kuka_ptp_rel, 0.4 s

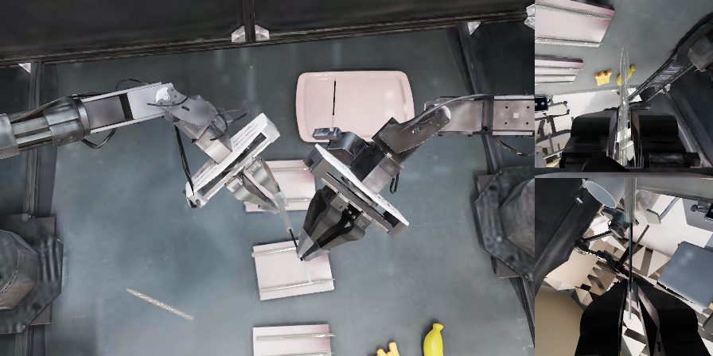R joints -11 -14 26 66 47 59, -64 -36 298, -54 72 -43, -46 -69 -56, 2. L joints 22 5 14 -57 54 -63, 23 -11 209, -51 -61 -60, 50 -78 38, 7. Camera -184 14 937, 32 -2 -95, -10 -100 -1

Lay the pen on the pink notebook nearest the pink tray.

R: PTP_REL {A1 -1.24, A2 0.70, A3 0.78, A4 1.43, A5 0.54, A6 -2.52}
R: GRIP(0.0)
L: GRIP(0.0)
